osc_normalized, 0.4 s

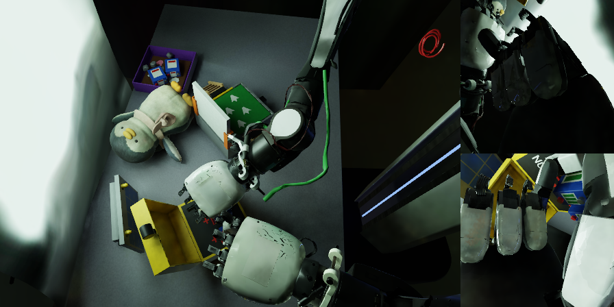R 490 172 67, -13 23 -97, -88 -48 1, 32, tips 41 101 69, 45 44 74, 24 75 5, 38 73 -10, 51 70 -25. L 438 283 189, 7 -74 -67, 93 -19 32, 35, tips 34 -100 76, 37 -39 78, 22 -73 12, 37 -72 -1, 51 -71 -14. Camera 461 380 678, 1 -46 -89, -100 -2 0

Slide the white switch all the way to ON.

[0.147, 0.083, -0.003, -0.005, 0.000, 0.001, 0.42, 0.000, 0.000, 0.000, 0.000, 0.018, -0.005, 0.000, 0.000, 0.000, 0.000, 0.000, 0.000, 0.000, 0.000, 0.000, 0.000, 0.000, 0.000, 0.000, 0.000, 0.000, 0.15, 0.000, 0.000, 0.000, 0.000, 0.000, 0.000, 0.000, 0.000, 0.000, 0.000, 0.000, 0.000, 0.000, 0.000, 0.000]
